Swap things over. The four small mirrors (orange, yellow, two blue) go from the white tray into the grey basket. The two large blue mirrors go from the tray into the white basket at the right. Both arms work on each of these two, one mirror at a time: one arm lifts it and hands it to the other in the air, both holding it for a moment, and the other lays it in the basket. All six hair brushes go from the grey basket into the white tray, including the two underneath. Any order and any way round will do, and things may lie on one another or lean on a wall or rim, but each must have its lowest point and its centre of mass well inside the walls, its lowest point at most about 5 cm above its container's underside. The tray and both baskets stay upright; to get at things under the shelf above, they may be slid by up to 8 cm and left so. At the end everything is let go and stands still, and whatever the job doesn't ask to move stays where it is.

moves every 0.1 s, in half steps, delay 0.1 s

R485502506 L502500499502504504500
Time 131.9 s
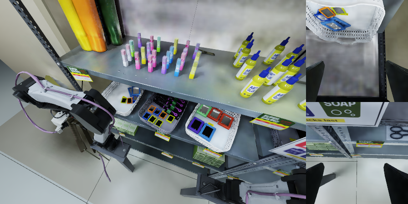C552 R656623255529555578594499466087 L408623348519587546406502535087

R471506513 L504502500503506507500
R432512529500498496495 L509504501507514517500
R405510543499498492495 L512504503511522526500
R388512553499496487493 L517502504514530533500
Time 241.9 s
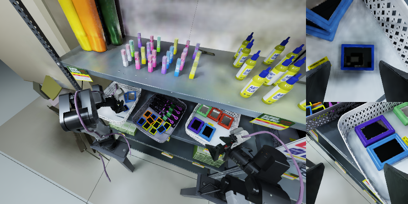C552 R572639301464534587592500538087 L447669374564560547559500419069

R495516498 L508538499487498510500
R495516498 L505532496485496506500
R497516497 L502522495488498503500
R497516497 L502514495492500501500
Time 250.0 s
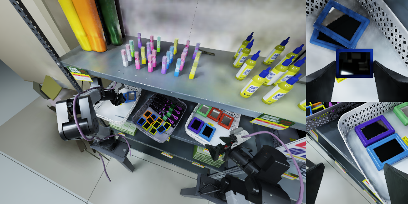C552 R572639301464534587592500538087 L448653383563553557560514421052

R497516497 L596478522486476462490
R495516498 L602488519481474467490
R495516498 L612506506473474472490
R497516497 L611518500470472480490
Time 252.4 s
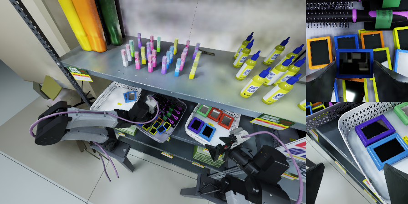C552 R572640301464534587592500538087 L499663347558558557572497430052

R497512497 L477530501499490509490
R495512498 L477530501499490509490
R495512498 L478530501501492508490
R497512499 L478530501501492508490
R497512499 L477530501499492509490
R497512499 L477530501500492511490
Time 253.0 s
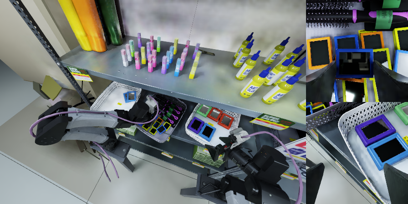C552 R572640301464534587592500539087 L499663347558558558572497430052

R497512499 L478530501499492509490
R497512499 L478528499499492509490
R497512499 L478528499499492509490
R497512499 L478528499499492509490
R497512497 L478528501499492509490
R495512498 L478528501499492509490
R495512498 L480526500501492508490
R497512499 L483522501501494508490
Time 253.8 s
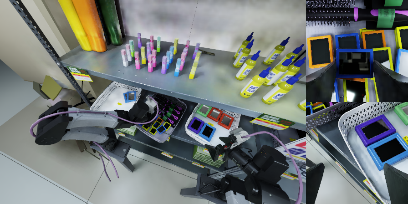C552 R572640301463534587592500539087 L498664347557558558572498431052

R497512499 L483522501501494506490
R497512499 L485520500501494506490
R497512499 L485520500501494506490
R497512499 L485520500501494506490
R497512499 L485520500501494506490
R497512499 L485520500501494506490
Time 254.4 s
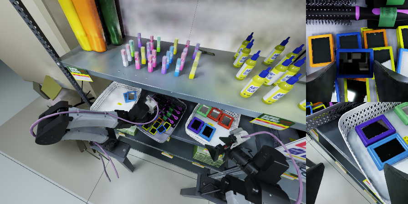C552 R572640301463534587592500539087 L497664347556559559573498432052

R497508499 L489514500500496504490
L492512501
L492510501
L492512501
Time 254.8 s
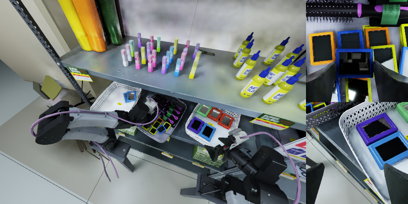C552 R572641301463534586592501539087 L497665347555559559574499432052

L493510499
L493510499
L494510501
L492510501502498504514
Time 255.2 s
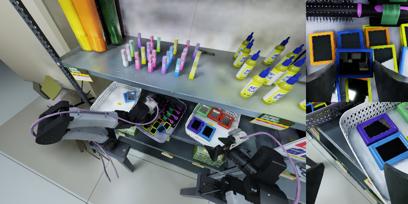C552 R571641301462534586592501540087 L497665347555559559574499432052

L492510501502498504511
L492510501502498504509
L492510501
L492510501
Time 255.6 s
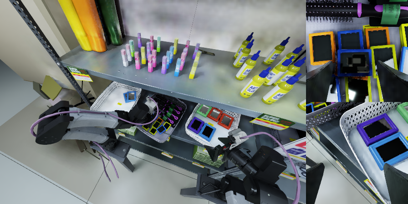C552 R571641301462534586592501540087 L497665347555559559574499432063

L494510501
L496506500
hold
L500488496499500498500
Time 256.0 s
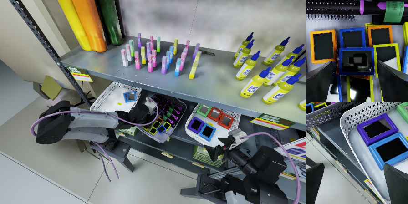C552 R571641301462534586592501540087 L496666347554560560574500433063

L501474491498502496500
L498452501500500496492
L506430513503498492492
L521418554504496489477
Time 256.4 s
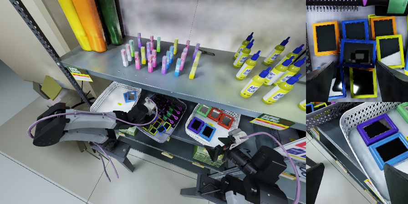C552 R571641301462534586592501540087 L493666346551563558574502433057

L530416590506494489481
L529430612506496493468
L530440616507500495478
L523446619507504495479
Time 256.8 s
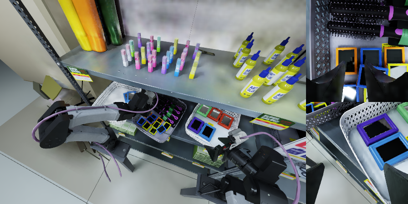C552 R571641301462534586592501540087 L494657360547560564580501440021

L518448618508504494490
L501458615508504494491
L489464611509504496500
L465468600507504497500
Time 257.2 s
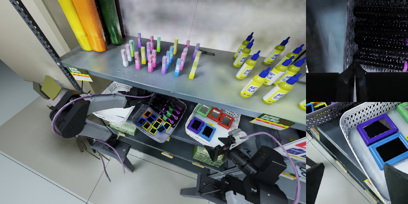C552 R571641301462534586592501540087 L493653380544559568583502444000

L450468591510504498500
L431470573508506499500
L419476561506508499500
L428500540498512501500
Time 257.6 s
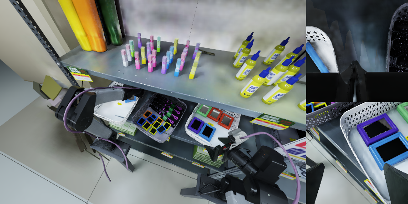C552 R571641301462534586592501540087 L480652394539558571586504449000

L441524525489516505500
L477550512483520505500
L500560511480520504500
L515544509486518502500
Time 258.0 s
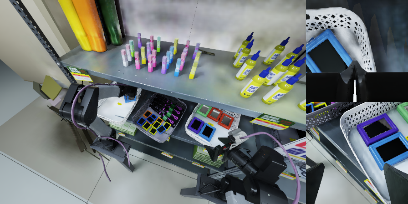C552 R571641301462534586592501540087 L469661396538567564585503447000

L514524513491514499500
L512496519498510496500
L511484519502508495500
L510478518504506494500
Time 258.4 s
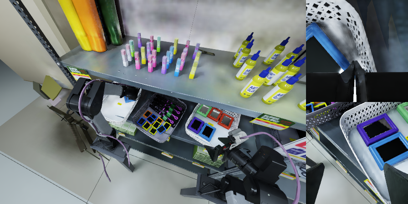C552 R571641301462534586592501540087 L470669395539573557582500443000

L507480517504504494500
L507480517504504494500
L507480517504504494500
L507480517504504494500
L507480517504504494500
L507480517505504496500
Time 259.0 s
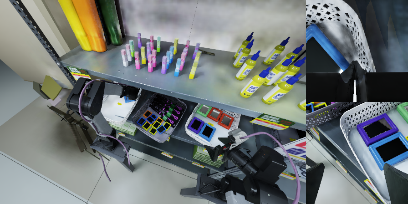C552 R571641301462534586592501540087 L470668396540572557582500442000

L506484513
L505492507
L504494505
L502494506
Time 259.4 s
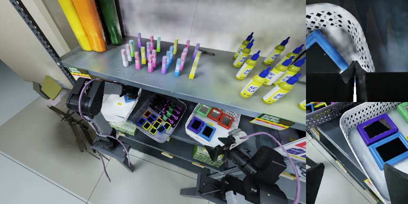C552 R571641301462534586592501540087 L471667397541571557581500442000

L502496506
L502494506
L502496506
L502494506
L502494506
L502494506
L502496504
L502496504
L502496504
L502496504
L502496504
L502498504
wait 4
L500506500
L500514500
L500528500
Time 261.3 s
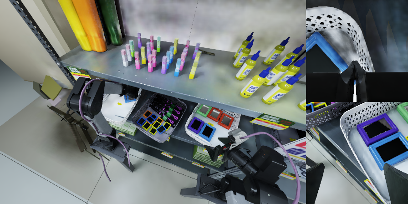C552 R571641301462534586592501540087 L471666398542570557581500441000

L498540496
L497544488
L495546478492500501500
L494536476492500501500
